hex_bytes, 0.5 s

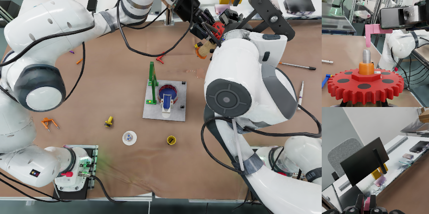R 224 365 392, 36 36 86, 76 43 -49, 9. L 180 459 418, 74 44 -51, -43 -27 -86, 36. Camera 930, -3 94 33, 100 3 0

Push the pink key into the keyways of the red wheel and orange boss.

8078027FE800800800FFF8027F67FC800800800FF8
